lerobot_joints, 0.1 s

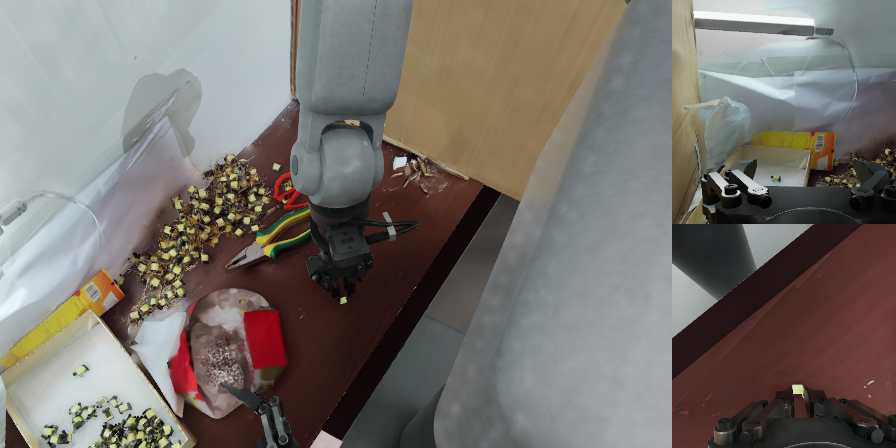R joints 35 72 -121 112 37 -22 -17, 246 -68 20, -12 12 -99, 72 69 0, 13. L joints 124 -69 -30 -135 -7 -1 -8, 292 191 218, 94 -15 -31, -16 -99 -2, 89. Camera 122 195 842, 21 -40 -89, -89 -46 0
{"right_j1.pos": 34.6, "right_j2.pos": 72.3, "right_j3.pos": -120.6, "right_j4.pos": 112.5, "right_j5.pos": 37.1, "right_j6.pos": -21.5, "right_j7.pos": -17.3, "right_grip.pos": 14, "left_j1.pos": 124.4, "left_j2.pos": -69.5, "left_j3.pos": -29.6, "left_j4.pos": -135.3, "left_j5.pos": -7.2, "left_j6.pos": -0.7, "left_j7.pos": -7.5, "left_grip.pos": 100}

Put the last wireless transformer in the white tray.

{"right_j1.pos": 38.6, "right_j2.pos": 71.7, "right_j3.pos": -119.2, "right_j4.pos": 115.0, "right_j5.pos": 38.6, "right_j6.pos": -22.0, "right_j7.pos": -19.4, "right_grip.pos": 5, "left_j1.pos": 124.4, "left_j2.pos": -69.5, "left_j3.pos": -29.6, "left_j4.pos": -135.3, "left_j5.pos": -7.2, "left_j6.pos": -0.7, "left_j7.pos": -7.5, "left_grip.pos": 100}
